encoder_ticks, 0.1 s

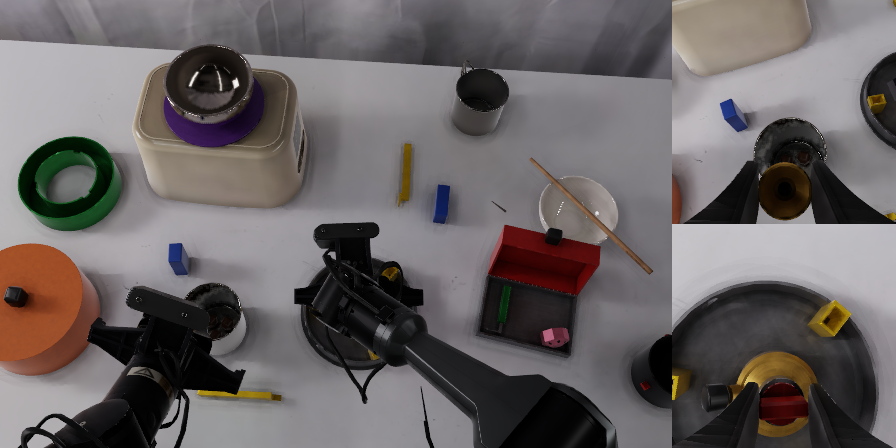R joints 43 119 -87 -22 56 59, 339 -9 68, 36 -10 -93, 2 -99 11, 26. L joints -53 55 -37 43 49 -53, 239 192 213, 72 -4 -69, -24 -95 -19, 27. Camera 5 6 981, 43 3 -90, 7 -100 0
2532,3400,1057,1793,2681,2719,26,1446,2669,1626,2541,2607,1444,27

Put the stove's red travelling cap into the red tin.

2515,3364,1120,1813,2600,2573,25,1446,2669,1626,2541,2607,1444,0
